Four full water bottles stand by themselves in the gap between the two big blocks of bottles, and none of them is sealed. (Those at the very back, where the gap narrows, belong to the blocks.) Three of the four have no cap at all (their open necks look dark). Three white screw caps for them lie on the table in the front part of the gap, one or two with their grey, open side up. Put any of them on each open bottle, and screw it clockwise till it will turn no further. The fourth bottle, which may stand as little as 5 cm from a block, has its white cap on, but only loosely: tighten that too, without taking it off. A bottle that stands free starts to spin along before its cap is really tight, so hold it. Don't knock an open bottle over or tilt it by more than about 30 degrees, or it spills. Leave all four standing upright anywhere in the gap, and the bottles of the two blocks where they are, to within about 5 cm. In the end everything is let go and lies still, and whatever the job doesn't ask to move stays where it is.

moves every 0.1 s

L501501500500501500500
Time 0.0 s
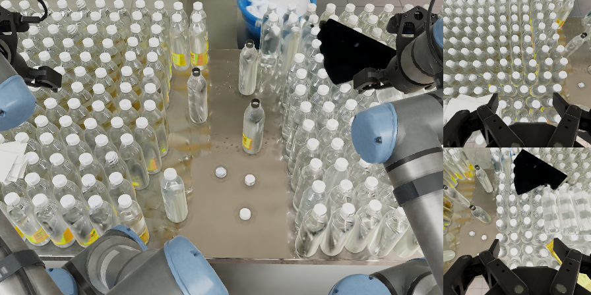C554 R581663403498587549600501501088 L402665407500588548600501498088

L504503501499505502500
L509507502498511504500
L515511503497517506500
L519515503496522507500
L524518503495526508500
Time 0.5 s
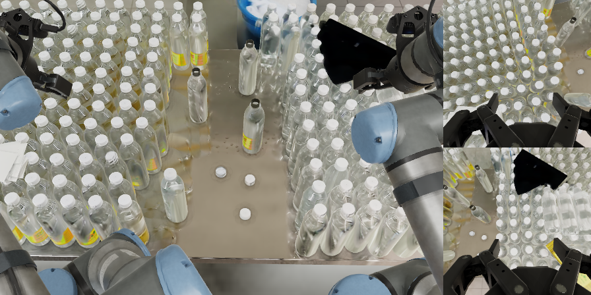C554 R581663403498587549600501501088 L407668407503589545598507479088

L527520502495530510500
L532523502495534511500
L534524501495538512500
L537526499495541512500
L538527497495543512500
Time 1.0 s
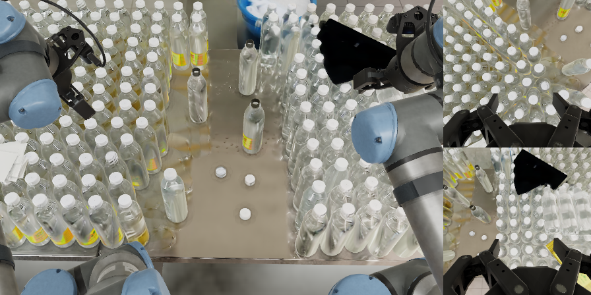C554 R581663403498587549600501501088 L423680408510594532564519426088

L540528495496544511500
L541528493496545511500
L541527491496545511500
L540526489496545511500
L538526488496544510500
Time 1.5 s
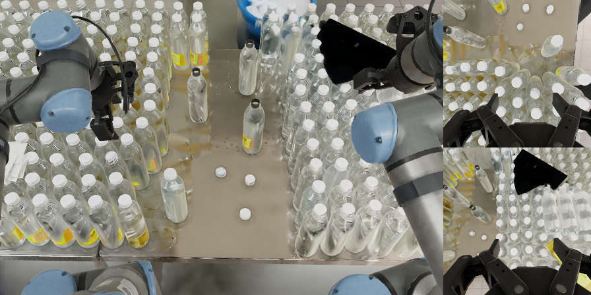C554 R581663403498587549600501501088 L442692404511598518496519402088

L535525486497542509500
L533523486497540508500
L530520486497537507500
L526518487497533506500
L521516487498528505500
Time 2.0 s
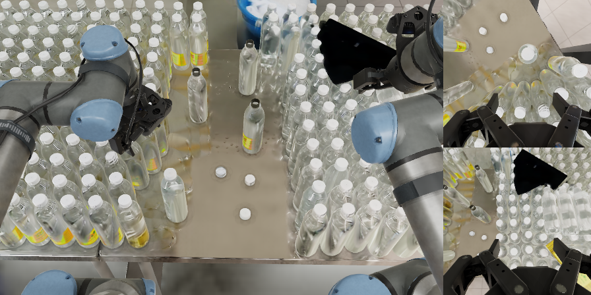C554 R581663403498587549600501501088 L456702397507599508440511421088

L517513489499522504500
L513510491499516502500
L508506495499510501500
L503503498499505501500
hold
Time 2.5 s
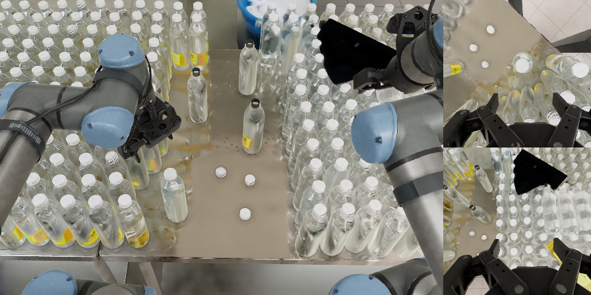C554 R581663403498587549600501501088 L460705394506600505425508434088

hold
hold
hold
L506504496500508501500
L518513486498525504500
L528521477496540506500
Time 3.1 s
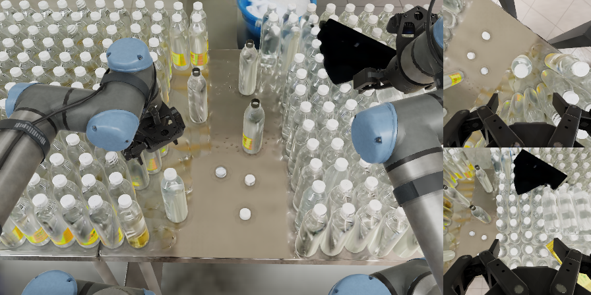C554 R581663403498587549600501501088 L462706393504600504418506443088

L525520478496537506500
L513511488498520503500
L503504496500506501500
hold
hold
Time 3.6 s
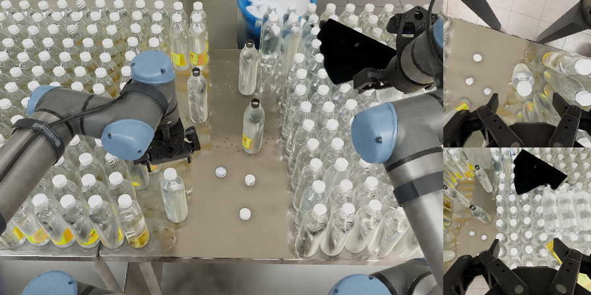C554 R581663403498587549600501501088 L469711387500600500404500472088

hold
hold
L500509501
L499526501
L499532501
L499521500
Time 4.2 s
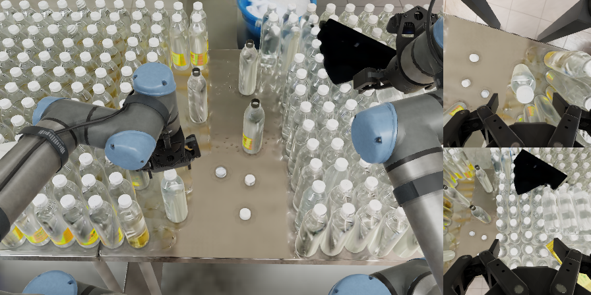C554 R581663403498587549600501501088 L469719388500600500404500472088

L499506500
hold
hold
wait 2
L500500500500500500460
L500500500500500500460
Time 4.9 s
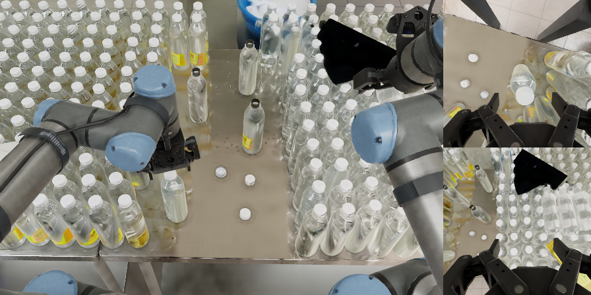C554 R581663403498587549600501501088 L468720388500600500404500472078

L500500500500500500460
L500500500500500500460
L500500500500500500460
L500500500500500500460
L500500500500500500471
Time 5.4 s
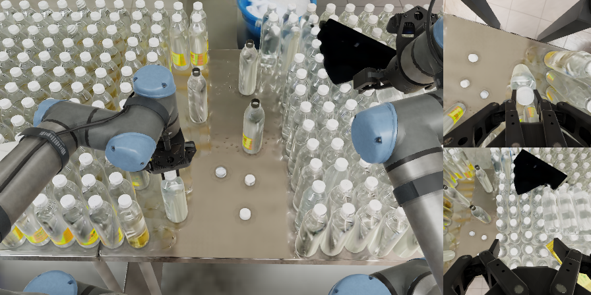C554 R581663403498587549600501501088 L468720388500600500404500472030

L500500500500500500471
L500500500500500500471
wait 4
L500501500
hold
L500501500500515500490
L500501500499531500490
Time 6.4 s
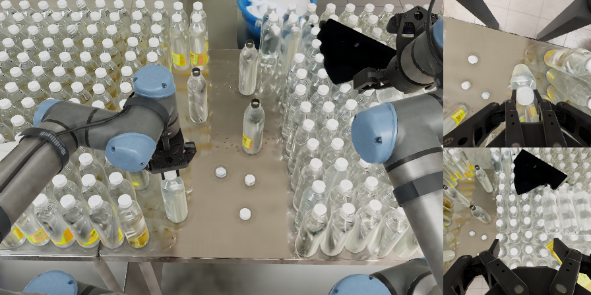C554 R581663403498587549600501501088 L468720388500600501402500483030

L500501500499542500490
L500501499499542500490
L500501499500542500490
L500501499500543500490
L500501500500527500490
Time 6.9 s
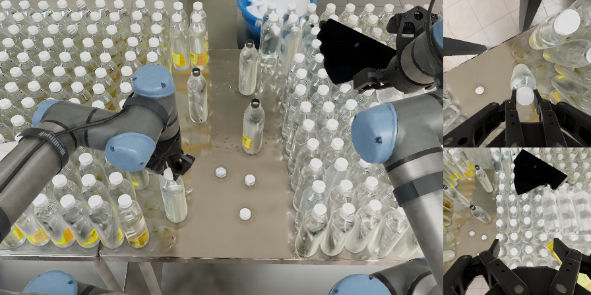C554 R581663403498587549600501501088 L468720388500600501412500547030

L500501500499511500490
hold
hold
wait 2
R498501501500499500500
R491506505499495500500
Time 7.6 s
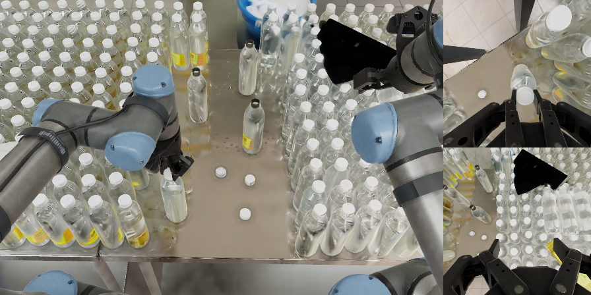C554 R581663403498587549600501502088 L468720388500600500414500552030

R479512510497490500500
R467519515496484500500
R457525518495479501500
R449531519495474502500
R441535519495471502500
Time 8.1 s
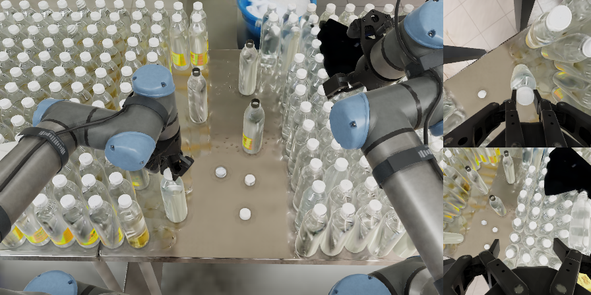C554 R564673410483590541595504532088 L468720388500600500414500552030

R435539517496467503500
R430542514496464504500
R427544510496462506500
R424545505498461507500
R424546499499461509500
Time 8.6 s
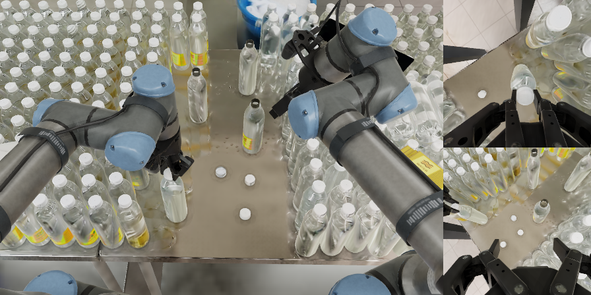C554 R531692415457589518561513578088 L468720388500600500414500552030

R426546493500461511500
R429544488501462513500
R433542483502463515500
R438538478503465516500
R444535476503467516500
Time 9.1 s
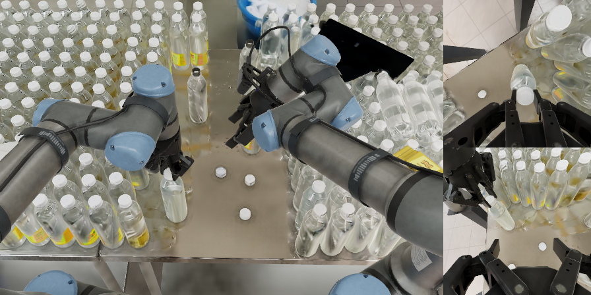C554 R502710410438578491508518598088 L468720388500600500414500552030

R449532474504470517500
R456528473504473517500
R463524473504477517500
R470520475503480515500
R475517479503484513500
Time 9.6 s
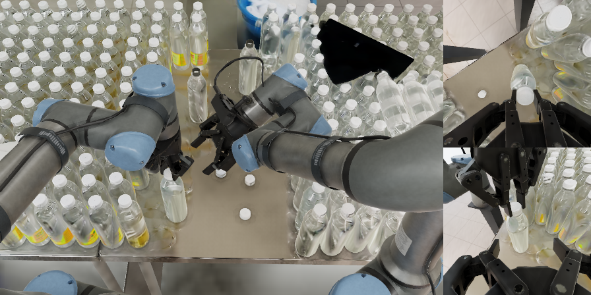C554 R483722398428561467464507593088 L468720388500600500414500552030

R481513482502487511500
R487509486502491509500
R493506491501495505500
R496503496500498502500
R499501499
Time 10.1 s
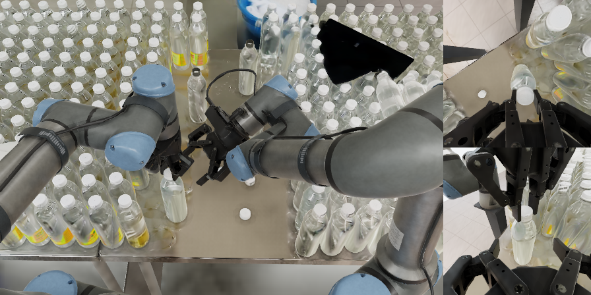C554 R477726392426553459452500588088 L468720388500600500414500552030

hold
hold
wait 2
R496503499
R488511495
R479520490
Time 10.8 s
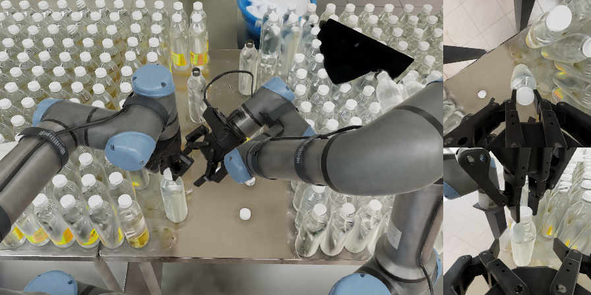C554 R474728392426553459452500588088 L468720388500600500414500552030

R475526485
R477525484
R484518487
R493509493
R499503498
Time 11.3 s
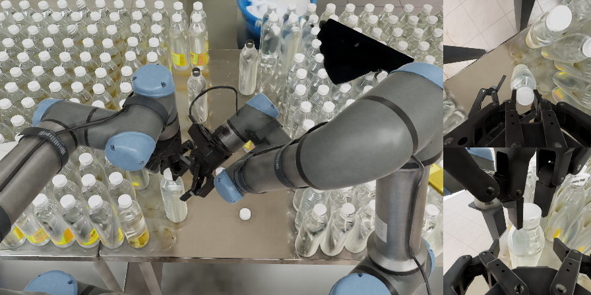C554 R467735387426553459452500588088 L468720388500600500414500552030

hold
hold
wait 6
R500500500500500500460
R500500500500500500460
R500500500500500500460
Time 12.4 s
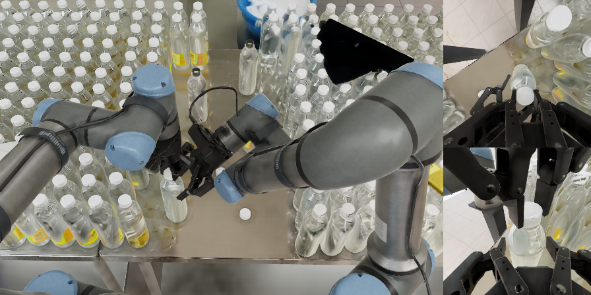C554 R467736387426553459452500587063 L468720388500600500414500552030

R500500500500500500460
R500500499500500500460
R500500499500500500460
R500500499500500500460
hold
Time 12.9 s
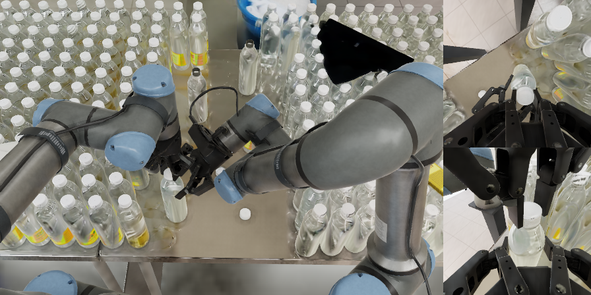C554 R467736387426553459452500588058 L468720388500600500414500552030

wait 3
L500501500500510500490
L500501500500521500490
L500501500500529500490
L500501500500529500490
L500501500500529500490
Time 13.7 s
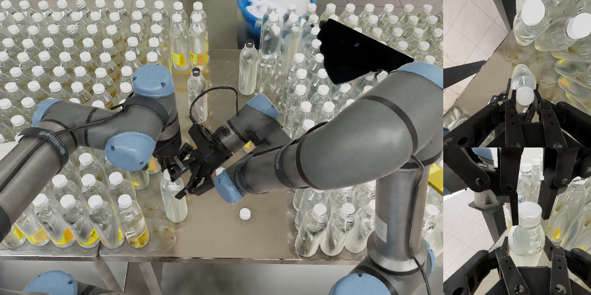C554 R467736387426553459452500588058 L469720388500600500437500578030

R500500500 L500500500500500500490
L500500500500500500490
R499499501 L500499500500496500490
L501499500500508500490
hold
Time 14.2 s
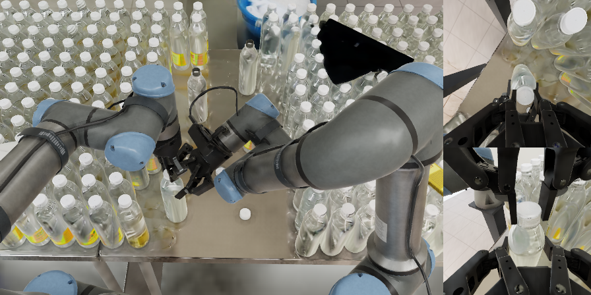C554 R467736387426553459452501587057 L468720388500600500441500581030

hold
hold
L501499500500511500490
L501499500500522500490
L501499500500519500490
L501500500500508500490
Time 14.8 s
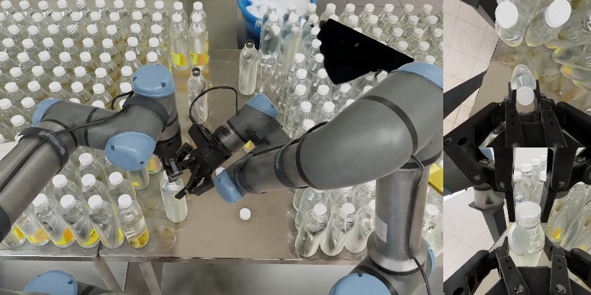C554 R467736387426553459452501587057 L469720388500600500457500590030

hold
hold
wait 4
R499498501500500500531 L501499500500500499521
R499498501500500500531 L501499500500500499521
R500498501500500500531 L501499500500500500521
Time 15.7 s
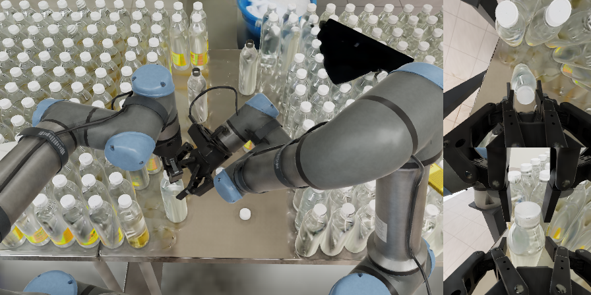C554 R467736387426553459452501587066 L469720388500600500458500591037

R501498501501500501522 L500499500500500500513
R517486510501500501509 L500487501
R533475519 L500475502
R542468523502500497500 L500469505498497497500
R538471521504499495500 L500471508496495495500
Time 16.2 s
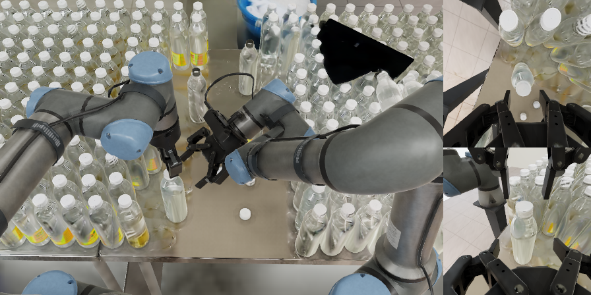C554 R476729392426554459452500588088 L469713388501600499457501590050

R533475518508498489462 L501475513493491490538
R530478517510497486462 L502478515492489488538
R528480514511497483464 L502481518491488486536
R527482513511497484481 L502481519491488487524
R525482512510497485500 L502482521490488486512
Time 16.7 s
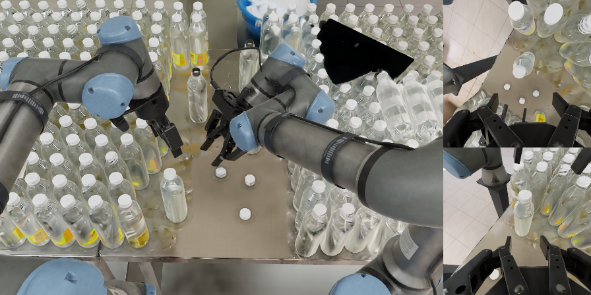C554 R491719400442574466448499585050 L469703395520597488444521580087

R523483512510497486500 L503482521490487486500
R522483512509497487500 L503483522490487486500
R522484511510497487500 L503483522491487486500
R522484511509497487500 L502484522490487486500
R521484511509497487500 L502484522490487486500
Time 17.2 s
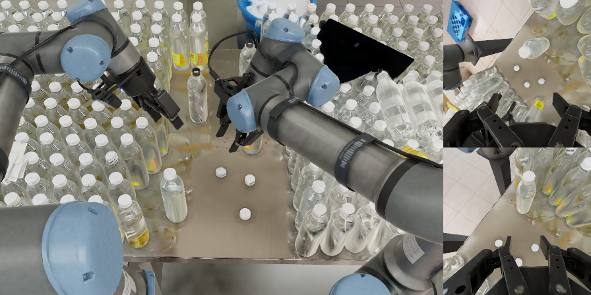C554 R503712406464590477443498582050 L471694406547586480437549561088

R521484511509497487500 L502484523490487486500
R521484510509497488500 L502484524490487486500
R521484510509498488500 L502484524490487486500
R520484510508498488500 L502485524490487486500
R520484510508498487500 L502485523490487486500
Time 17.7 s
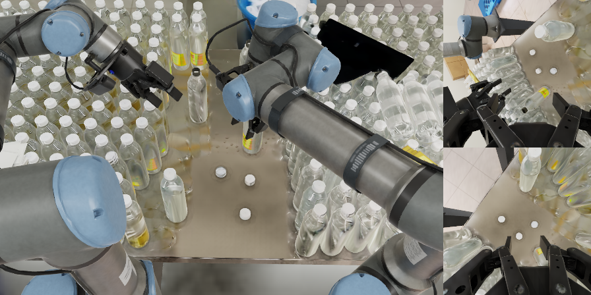C554 R512705411483598489440499580050 L472687416569569479440571538088

R520484510508497488500 L502484524490487486500
R520485510509497488500 L502484524490488486500
R520485510509497488500 L502484524490487486500
R512490506506475493500 L501491515474479496500
R505495502503452497500 L500496507458471505500
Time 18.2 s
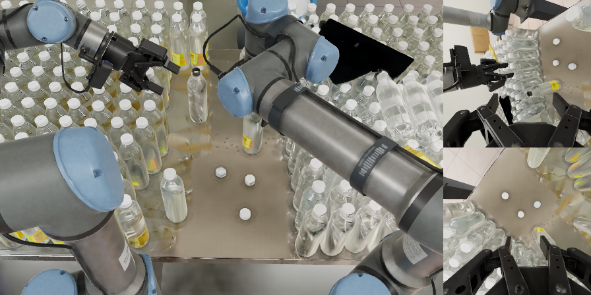C554 R520699415500600500425500566050 L473681425584553484447585502088

R499499500500459500500 L500500501446466510500
R500499500500483500500 L500500500447466510500
L500500500446466510500
L500500500446466510500
L500500500446466510500
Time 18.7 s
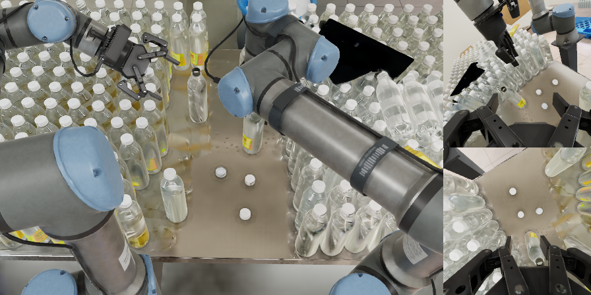C554 R520699415500600500411500545050 L473681425584553484461537416088

L500500500446466510500
L500500500466479506500
L500500500486492503500
hold
hold
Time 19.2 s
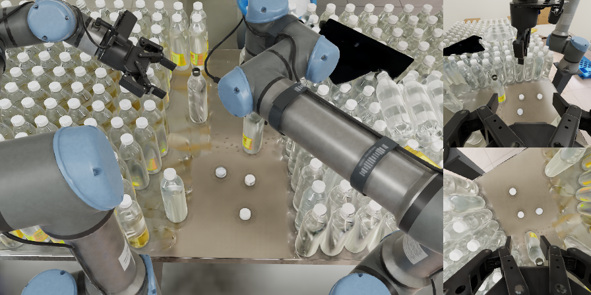C554 R520699415500600500411500545050 L472681425583553484481500402088

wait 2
R499505501
R496520505
R492541509
R490562511
R491575509
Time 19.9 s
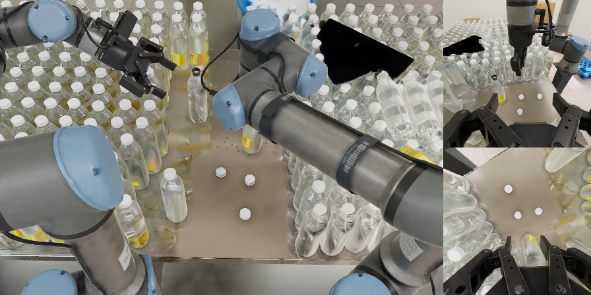C554 R518715418500600500411500545050 L472681425583553484481500402088

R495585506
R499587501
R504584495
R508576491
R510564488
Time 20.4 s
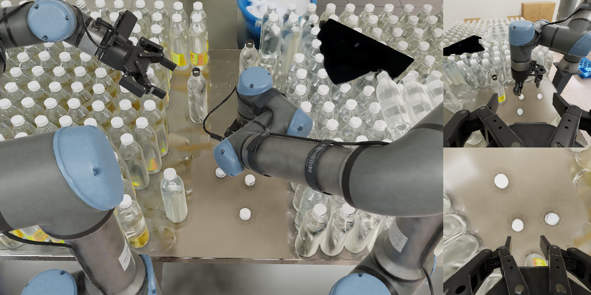C554 R518752417500600500411500545050 L472681425583553484481500402088

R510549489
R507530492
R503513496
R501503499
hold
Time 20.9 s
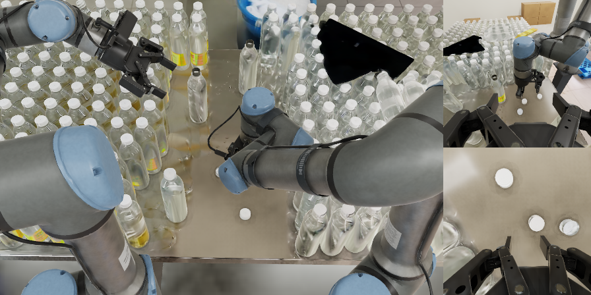C554 R520762415500600500411500545050 L472681425583553484481500402088

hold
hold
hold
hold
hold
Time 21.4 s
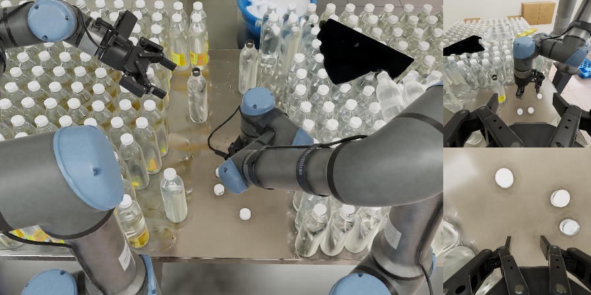C554 R520762415500600500411500545050 L472681425583553484481500402088

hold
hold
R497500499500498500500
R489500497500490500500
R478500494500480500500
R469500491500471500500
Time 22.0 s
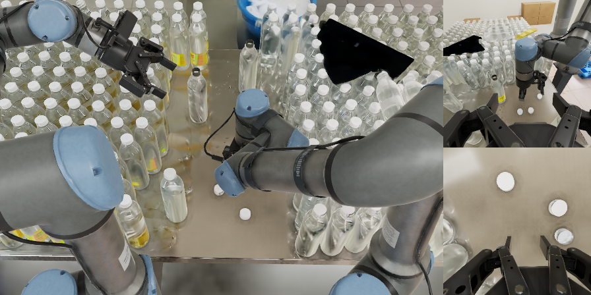C554 R516762413500600500405500530050 L472681425583553484481500402088

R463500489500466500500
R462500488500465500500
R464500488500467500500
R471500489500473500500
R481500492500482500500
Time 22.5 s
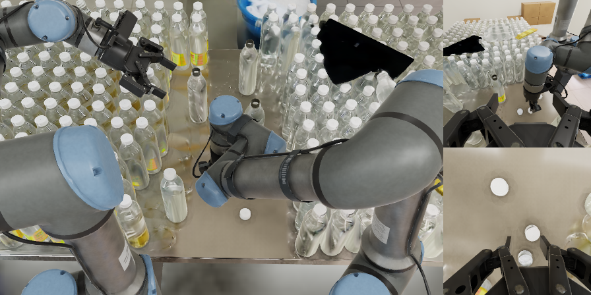C554 R501762408500600500402500482050 L472681425583553484481500402088

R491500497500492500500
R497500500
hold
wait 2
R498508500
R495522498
